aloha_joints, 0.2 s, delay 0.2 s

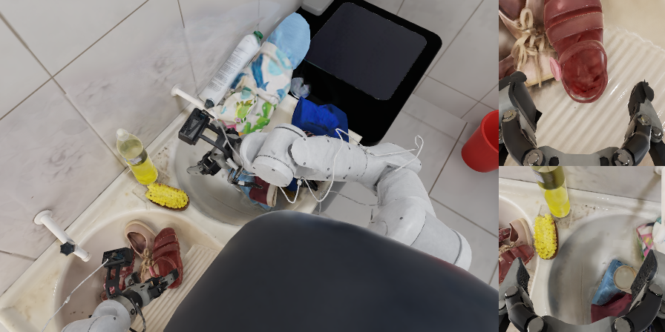R joints -67 -40 79 -135 -49 31 75, 453 -238 199, 80 13 -59, 17 -99 1, 120. L joints 54 -58 -47 -97 25 -5 -66, 398 52 -5, 12 -60 -79, -67 -64 39, 103. Camera 152 -14 892, 24 -34 -91, -81 -58 0
[0.947, -1.019, -0.822, -1.691, 0.431, -0.089, -1.151, 0.86, -1.171, -0.704, 1.379, -2.358, -0.856, 0.539, 1.309, 1.00]

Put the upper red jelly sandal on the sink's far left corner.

[0.963, -1.047, -0.796, -1.670, 0.493, -0.091, -1.089, 0.84, -1.171, -0.704, 1.379, -2.358, -0.856, 0.539, 1.309, 1.00]
